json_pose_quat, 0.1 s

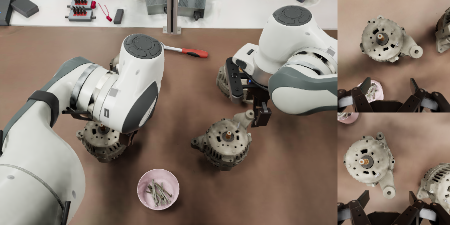R 480 -228 161, 0 0 -100, 100 5 0, 88. L 417 96 164, 7 13 -99, 90 -43 1, 88. Camera 0 0 911, 53 1 -84, 2 -100 0
{"right": {"position": [0.480, -0.228, 0.161], "rotation": [0.001, -0.690, -0.724, -0.001], "gripper": 0.088}, "left": {"position": [0.417, 0.096, 0.164], "rotation": [0.036, -0.842, -0.534, -0.066], "gripper": 0.088}}

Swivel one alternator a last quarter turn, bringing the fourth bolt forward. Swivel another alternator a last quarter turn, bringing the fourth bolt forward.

{"right": {"rotation": [0.000, -0.690, -0.724, 0.000]}, "left": {"position": [0.466, 0.115, 0.171], "rotation": [0.020, -0.757, -0.653, -0.025]}}
